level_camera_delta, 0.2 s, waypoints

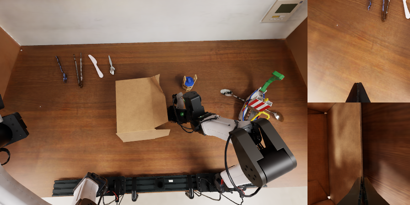R 41 748 233, -77 60 23, 62 79 1, 3. L -391 468 120, -24 82 52, 91 0 42, 0. Camera 793, 0 93 36, 100 0 0

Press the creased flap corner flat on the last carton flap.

R490420510509500490497 L500499500500500499500
